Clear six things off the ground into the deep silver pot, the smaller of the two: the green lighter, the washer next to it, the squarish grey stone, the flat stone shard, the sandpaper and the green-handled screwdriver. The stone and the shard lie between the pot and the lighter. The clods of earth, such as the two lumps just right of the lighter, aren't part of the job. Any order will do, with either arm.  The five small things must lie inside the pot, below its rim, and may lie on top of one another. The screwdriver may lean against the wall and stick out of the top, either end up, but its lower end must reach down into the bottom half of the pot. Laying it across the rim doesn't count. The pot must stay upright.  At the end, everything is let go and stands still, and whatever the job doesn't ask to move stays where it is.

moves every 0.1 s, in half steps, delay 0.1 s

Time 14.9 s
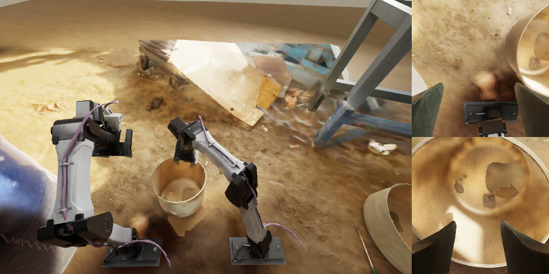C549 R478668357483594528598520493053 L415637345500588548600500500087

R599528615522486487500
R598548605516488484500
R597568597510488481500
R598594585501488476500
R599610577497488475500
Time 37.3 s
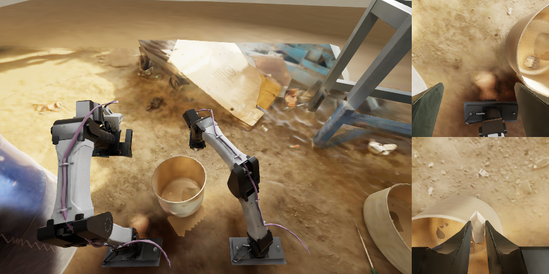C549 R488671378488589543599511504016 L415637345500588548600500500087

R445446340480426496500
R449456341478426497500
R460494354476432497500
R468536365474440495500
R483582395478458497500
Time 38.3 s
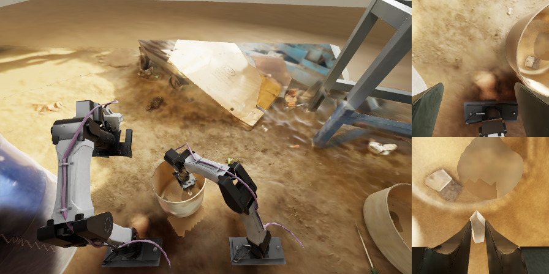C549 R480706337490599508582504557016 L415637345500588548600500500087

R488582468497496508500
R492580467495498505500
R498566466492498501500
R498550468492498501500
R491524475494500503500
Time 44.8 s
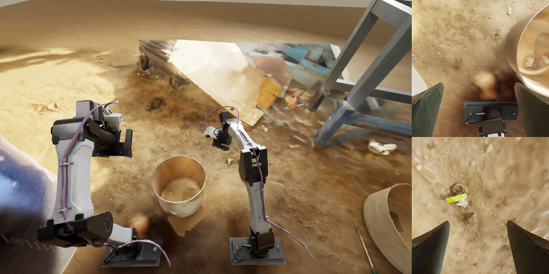C549 R532700410481594528521476595069 L415637345500588548600500500087

R546622490483478492500
R529606475483484494500
R515580476486488496500
R511562477488492499500
R510540485492494499500
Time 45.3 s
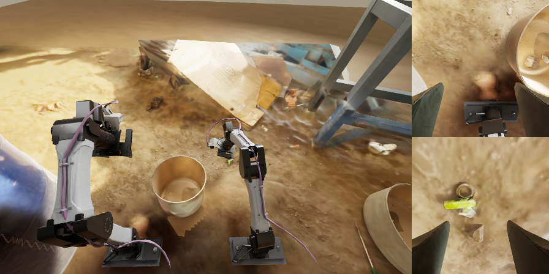C549 R538720408484597516511485598069 L415637345500588548600500500087

R509528491494496501500
R509520495
R508518497
R508518497
R508516497
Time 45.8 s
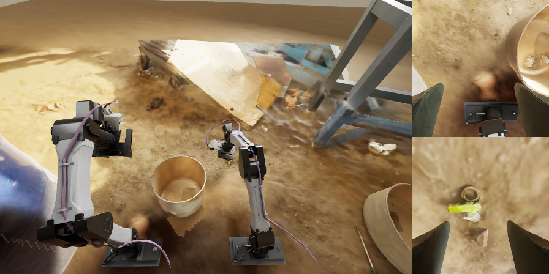C549 R538723407484598514510487599069 L415637345500588548600500500087

R508514497
R508514497
R508514499
R510514497
R508514499
R508514499
R510514497
R508514499
R508514499
R508514499
R510514499
R510514499
R508510499
R508506499
R508506501
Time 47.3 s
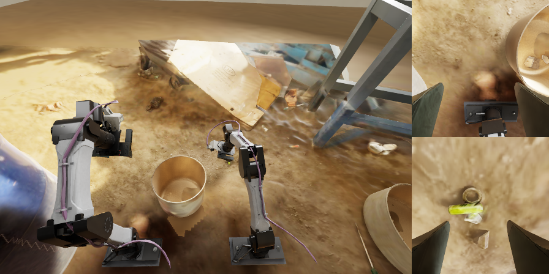C549 R539724407484598514509488599069 L415637345500588548600500500087

R508506499
R508506501
R508506499
R508506501
R510512499500500500500
R512518497498502498500
R513520496
R515524494497504496500
R517528492495506495500
R519530490495508493500
R521530491495508493500
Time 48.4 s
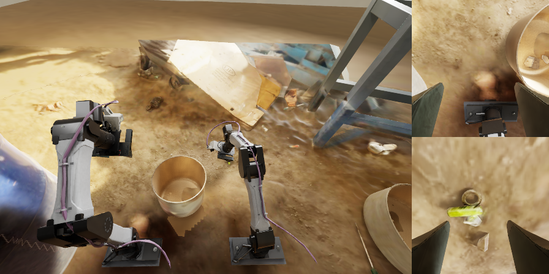C549 R539726407484598513510488599069 L415637345500588548600500500087

R521528493495510493500
R521526493495510493500
R521528493495510493500
R521524495497508494500
R519520496497508494500
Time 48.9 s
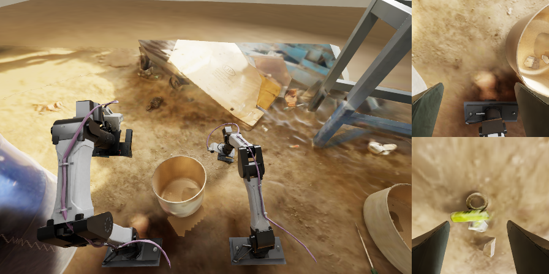C549 R540729405487598511512491599069 L415637345500588548600500500087

R519520494497506494500
R517524494497506496500
R517522494497506496500
R517524492497506496500
R517526492495506495500
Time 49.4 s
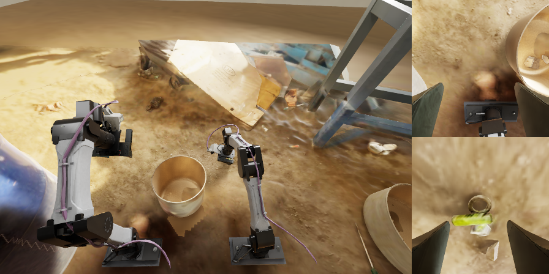C549 R540732405488599510513492599069 L415637345500588548600500500087

R517526490495504495500
R515526490495504495500
R515524490495504495500
R500500500500500500500
hold
R500500500
R500498500
R502496500
R502494500
R502494502
R502494502500500500494
R502494502502500500494
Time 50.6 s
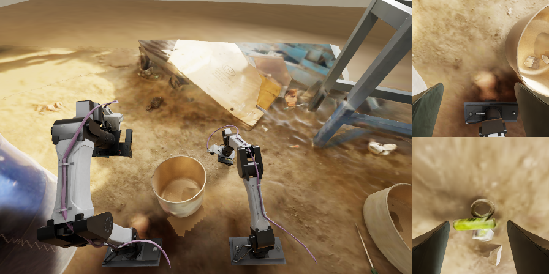C549 R541733404488599508513493599068 L415637345500588548600500500087

R500492504502500500488
R500494502500500500488
R502494502500500500488
R501492504502500500488
R499494506502500500488
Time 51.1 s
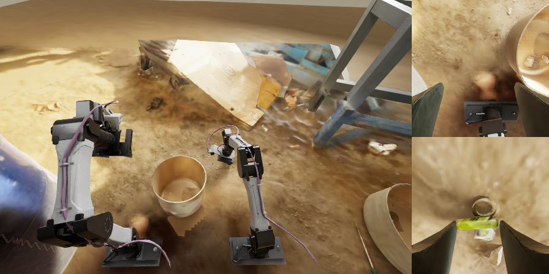C549 R541733404488599508513494599050 L415637345500588548600500500087

R499492506502500500488
R501494506502500500494
R501492506502500500494
R498456518510500501494
R496420532520500502504
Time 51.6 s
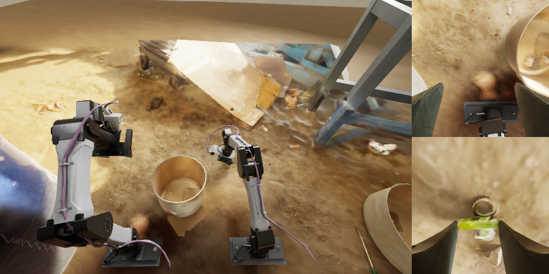C549 R541733404488599508513494599049 L415637345500588548600500500087

R487370541530500506500
R480322548537500507500
R452300528535502510500
R425308503527502513500
R400330480518500514500
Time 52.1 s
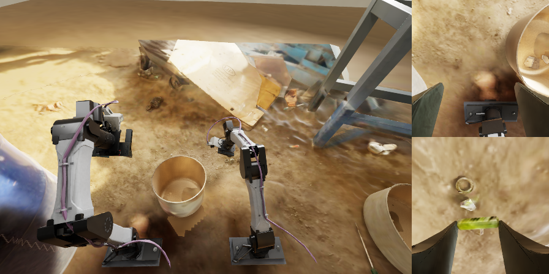C549 R538714408486597520514482597049 L415637345500588548600500500087

R389340468516500518500
R394340459516502520500
R401334452518506520500
R405334440515506522500
R404340428511506522500
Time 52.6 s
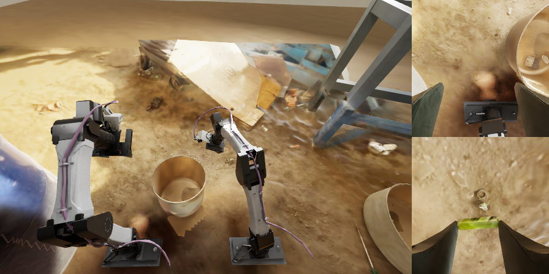C549 R517691397479596521513482597049 L415637345500588548600500500087

R406358412505504523500
R407372402501506522500
R409392388494506519500
R410406380488506517500
R415432373481506510500
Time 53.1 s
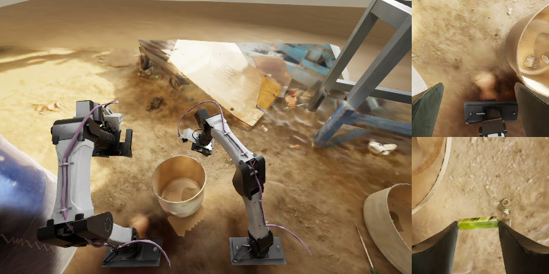C549 R499673376473595514513489599049 L415637345500588548600500500087

R420452367475508505500
R432500381476510497500
R440544396477510491500
R472596420478510483500
R495622441484508480500
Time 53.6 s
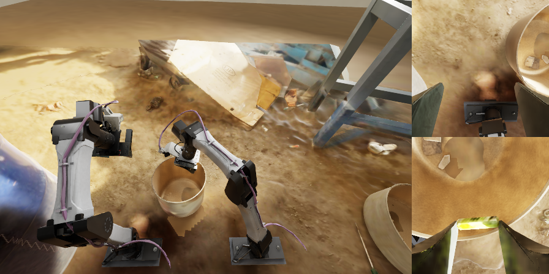C549 R484675351478597496512507599049 L415637345500588548600500500087

R513634459490508483500
R522636470496506483500
R517628478499504488500
R510626481501502492500
R510616483501502494500
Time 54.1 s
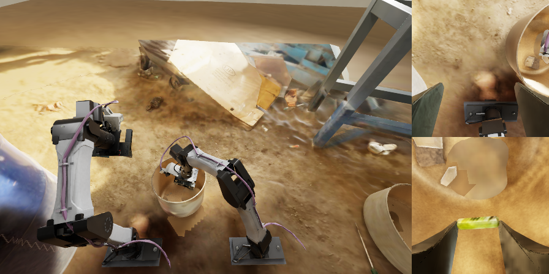C549 R483705344485598491515511598049 L415637345500588548600500500087

R517608480499502492500
R517578480499502492500
R514556484499502494500
R509530491
R509516495
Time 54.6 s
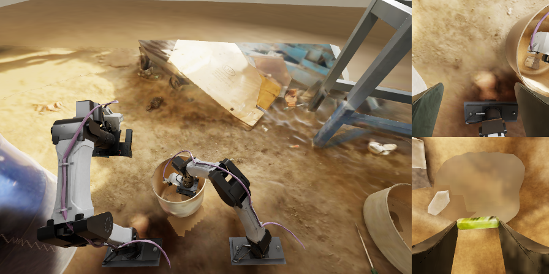C549 R485722341486599490515512598049 L415637345500588548600500500087

R506510497
R506508497
R506508497
R506508497
R506508497
R504508497
R504504499
R504504499
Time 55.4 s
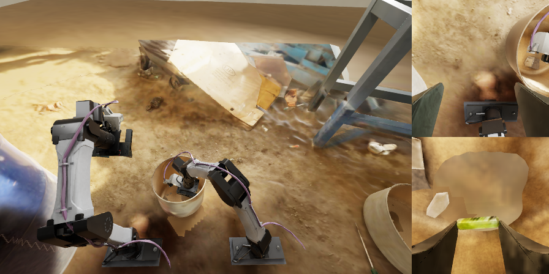C549 R485723341487599490516512598049 L415637345500588548600500500087

R504504500
R504504500
R504504499
R504504500
R504504500
R504504499
R504504500
R504504500
R504504499
R504504500
R504504500
R504504500
R504504500
R504504500
R502504498
R502504498
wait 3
R500502498500500498514
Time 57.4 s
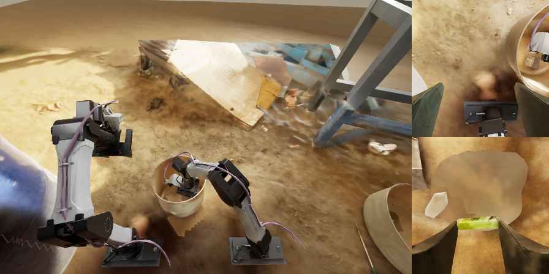C549 R486724341488599491516511598049 L415637345500588548600500500087

R500502498500500498510
R500500498500500500506
hold
hold
hold
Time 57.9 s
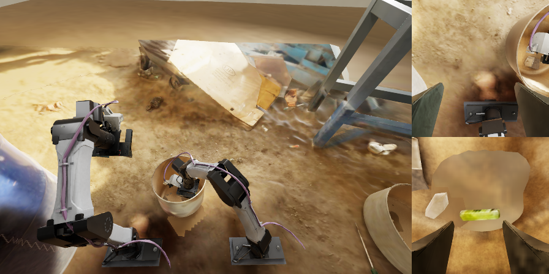C549 R486724341488599491516511598059 L415637345500588548600500500087

R497458508
R494418515
R489366525
R475328539511500511500
R470304545516500520500
R465296552519500528500
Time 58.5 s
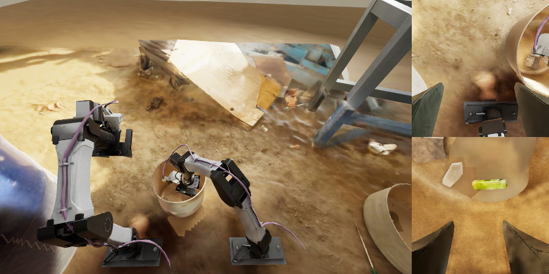C549 R487709339495599484517516597059 L415637345500588548600500500087

R471298557522502533500
R479306558522502537500
R500326581527504540500
R518344603533506542500
R545394626536508535500
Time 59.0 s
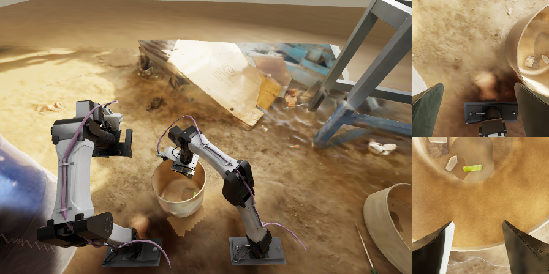C549 R484676352479598497520507598059 L415637345500588548600500500087

R557432640537508529500
R567474641532506518500
R569492640529504514500
R572526632521504507500
R573554626514504502500
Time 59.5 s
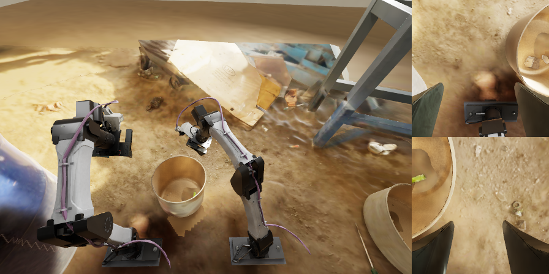C549 R497669381467592520531490594059 L415637345500588548600500500087

R577576610508502497500
R578584602506502497500
R582590591503502494500
R587600579499502494500
R590608574499502494500
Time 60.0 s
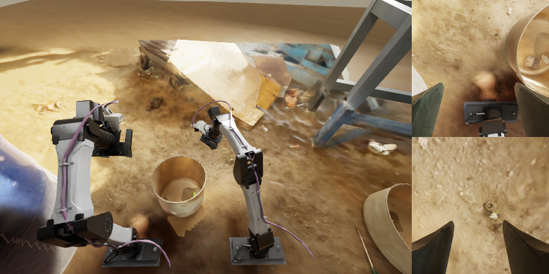C549 R514688402471592525538487591059 L415637345500588548600500500087

R594602572500504496500
R590598553499502496500
R584604541497502496500
R558594517494498497500
R537588494488496497500
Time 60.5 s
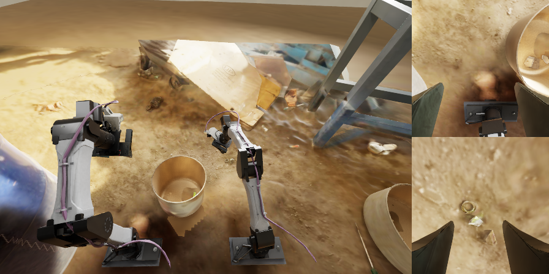C549 R531713413477594523543489589059 L415637345500588548600500500087

R519572480488494497500
R510556481490494499500
R510532487494496499500
R506514497
R506506501
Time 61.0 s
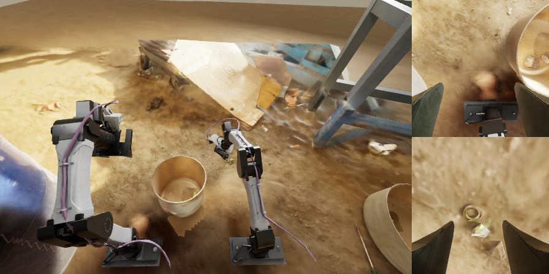C549 R534725410478596517543494590059 L415637345500588548600500500087

R506504501
R506504501
R506504501
R506502501
R506502501
R506502501
R506502503
R506502503
R506502503
R506502503
R506502503
R506502503
R506502503
R506502503
R506502503
R504500502
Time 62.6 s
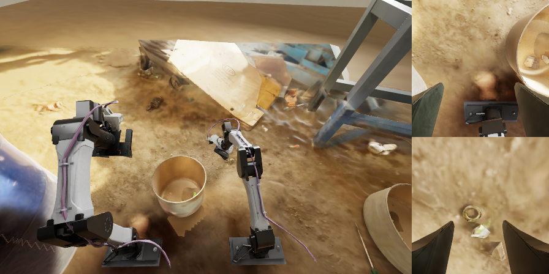C549 R535726410478596516542494591059 L415637345500588548600500500087

R502498502
R500496502
R498496502
R498496502
R498496502
R498496502
R498502500500500502494
R498508500498498502494
R498512498498498502488
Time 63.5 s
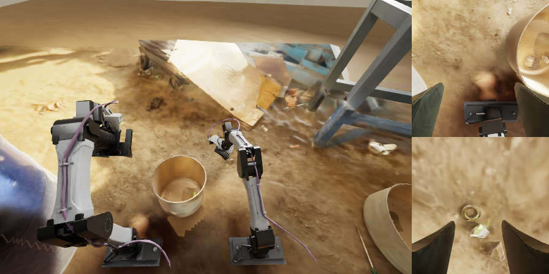C549 R535726410478596516541494591055 L415637345500588548600500500087

R500516498498498500491
R500512498498500500494
R500510498
R500514498498500500500
R500516496496500500500
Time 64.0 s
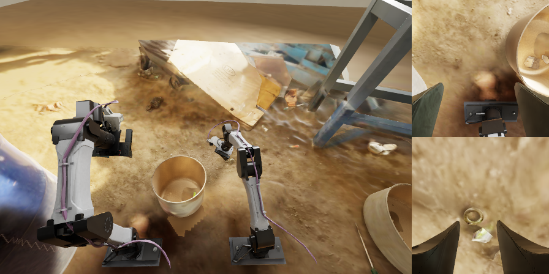C549 R535729409478597514541496591044 L415637345500588548600500500087

R501518494
R500516496
R500512498498500500500
R500512496
R501518494496500500500
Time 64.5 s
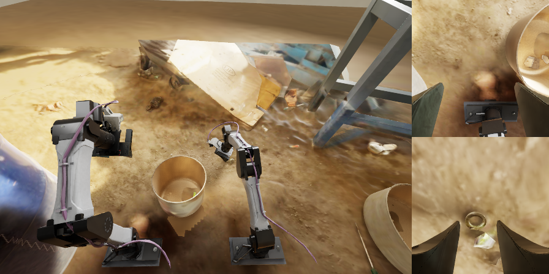C549 R535732408479597512541498591044 L415637345500588548600500500087

R501518492496500500500
R501518492
R501518492496500500500
R501518490494500499500
R501520490494500499500
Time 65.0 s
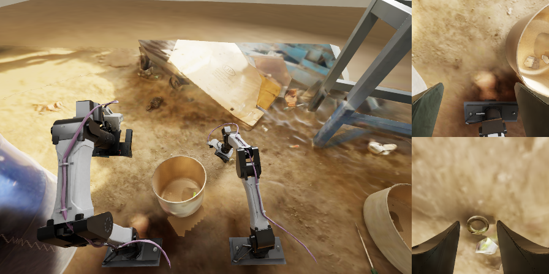C549 R536734407479597511541499591044 L415637345500588548600500500087

R500500500500500500500
hold
R500500498
R500498498
R500496498
R500496496
R502526484492500499494
R504556470486500498494
R503554472486500498488
R504554470486500498488
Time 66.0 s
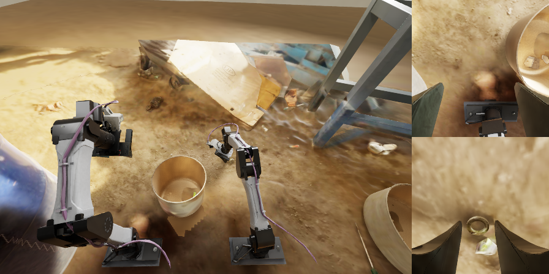C549 R536734407479597511541499591038 L415637345500588548600500500087

R504554470486500498488
R504554470486500498488
R506552470484500498488
R506552468484500496488
R505552472486500496494
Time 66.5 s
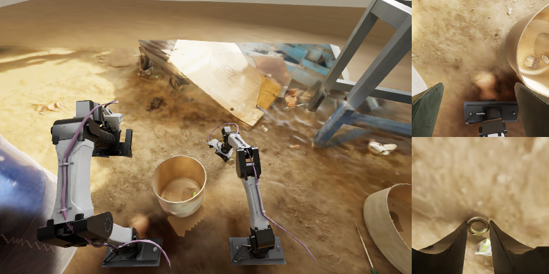C549 R535734408479597511540499591026 L415637345500588548600500500087

R505554472486500498494
R506554470486500498494
R506552470486500496504
R506552468486500496500
R506552470486500496500
R504518484494500499500
R500484498502500500500
R498434514512500501500
R496386530522500503500
R478340534530496506500
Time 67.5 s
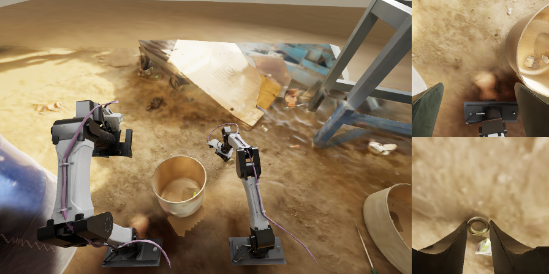C549 R535734408479597511540498591026 L415637345500588548600500500087

R462300534535492506500
R436292514534484506500
R412304493527478507500
R395320473525472507500
R391324466525470509500
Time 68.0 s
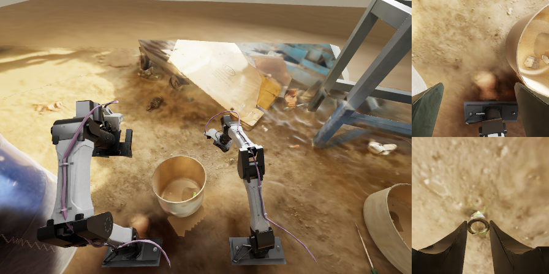C549 R528707409475595521534488593026 L415637345500588548600500500087

R399322453523470511500
R408322446523472511500
R407326436523470511500
R407330424523468513500
R407344408519464512500
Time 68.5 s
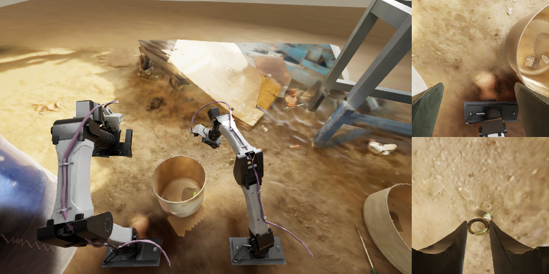C549 R510684397469593520516485597026 L415637345500588548600500500087

R408356396515462510500
R410380382507460507500
R410400376503458506500
R415436371494456501500
R420462367488456499500
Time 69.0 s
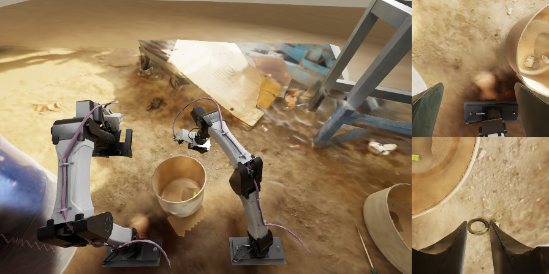C549 R492668374466594507490489599026 L415637345500588548600500500087

R435514391487462492500
R448560415486468486500
R480604437484478480500
R497624455487486476500
R510638465489490476500
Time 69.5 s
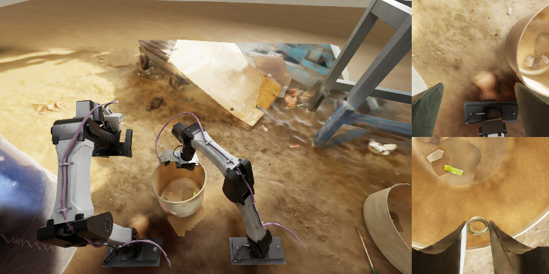C549 R481684354476596487467505594026 L415637345500588548600500500087

R514642471493492479500
R511644475496494483500
R507638475497496488500
R507616475497498492500
R509596473497498492500
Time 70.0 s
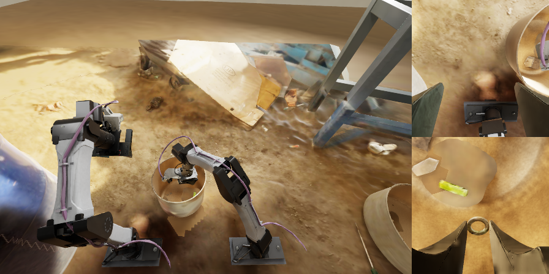C549 R481711351483597484465510593026 L415637345500588548600500500087

R509568477499500494500
R509550479
R504526482
R504512486
R501504490
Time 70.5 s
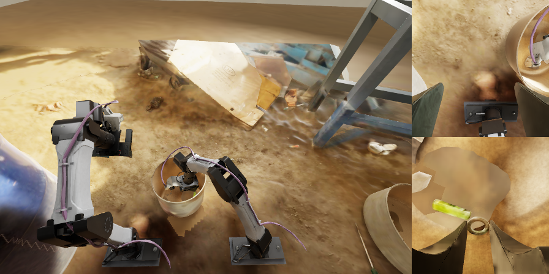C549 R483723349485597483464511593026 L415637345500588548600500500087

R501502490
R501502490
R501502490
R501502490
R501502490
R501502492
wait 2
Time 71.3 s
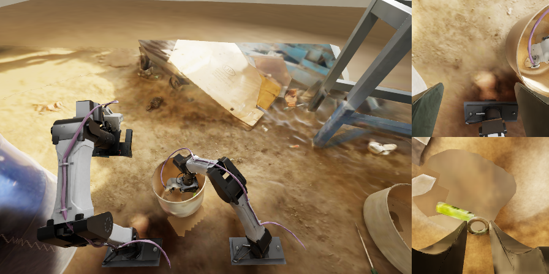C549 R483724347486597482464512593026 L415637345500588548600500500087

R500496502
R500496502
R500496502
R498496502
R498496502
R498496502
R498496502
R498496502
R498496502
R498496502
R498496502
R498496502
R498496502
R498496502
R498496502502500502534
R498496502502500500534
R498496502500500500522
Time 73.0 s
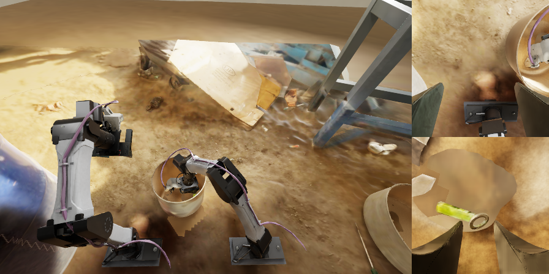C549 R483724348487598483465512593048 L415637345500588548600500500087

R498496500
R498496504
R498496504
R498496504
R495458509
R492418517
R486370529505500507500
R483338536511500511500
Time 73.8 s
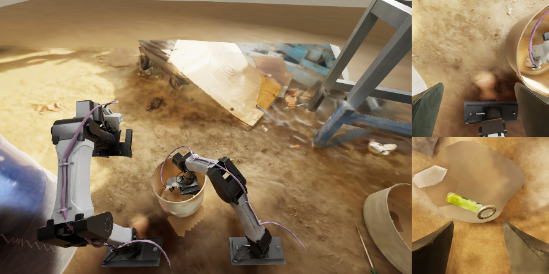C549 R484719346491597479466517592059 L415637345500588548600500500087

R481318536514500518500
R477306543519500527500
R488310551522508533500
R500316552520516535500
R537336561518534530500
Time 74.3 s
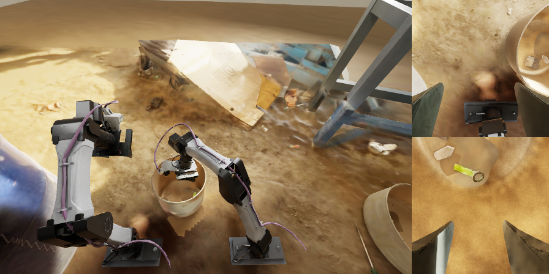C549 R482686352483597485467509594059 L415637345500588548600500500087

R564352568517548528500
R601388577510568519500
R619414581506580515500
R634442577503588510500
R641458570501590506500
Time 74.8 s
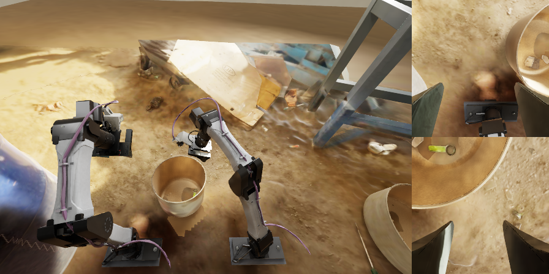C549 R499666368471596502504500600059 L415637345500588548600500500087

R648466561501594504500
R652464555503594504500
R658462546503596504500
R661462536503596504500
R662460528507598505500
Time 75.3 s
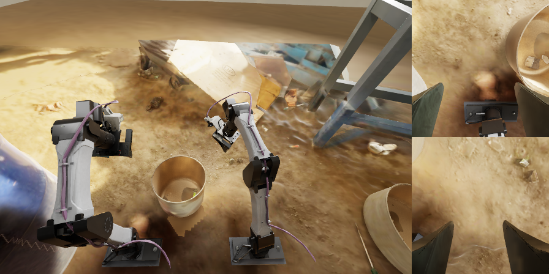C549 R531665380476596514562503579059 L415637345500588548600500500087

R663462520508598503500
R664462508508598503500
R665462500510598503500
R664464490510598503500
R663464484512598501500
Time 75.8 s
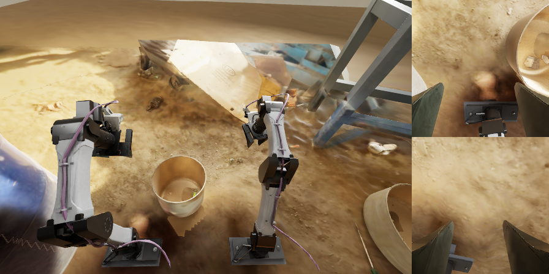C549 R566664383489596524597505525059 L415637345500588548600500500087

R662466474512598501500
R661470465510598501500
R659474453510598501500
R657480449508598501500
R654492440506596501500
